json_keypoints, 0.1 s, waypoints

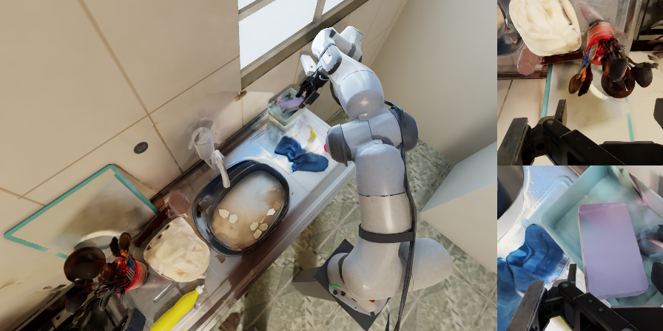R 603 -646 145, 17 51 -85, 74 -63 -23, 78. L 351 294 442, 49 -1 -87, 2 100 0, 88. Camera 221 41 1007, 32 -31 -90, -69 -72 0
{"right": {"points": [582.7, -707.0, 246.5, 566.9, -615.1, 156.4, 639.4, -677.3, 133.7]}, "left": {"points": [291.6, 295.2, 546.6, 351.6, 347.8, 442.0, 349.7, 239.9, 442.3]}}

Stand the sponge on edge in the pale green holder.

{"right": {"points": [584.3, -706.8, 246.9, 568.3, -615.0, 156.9, 640.5, -676.6, 134.2]}, "left": {"points": [291.6, 295.2, 546.6, 351.6, 347.8, 442.1, 349.7, 239.8, 442.4]}}
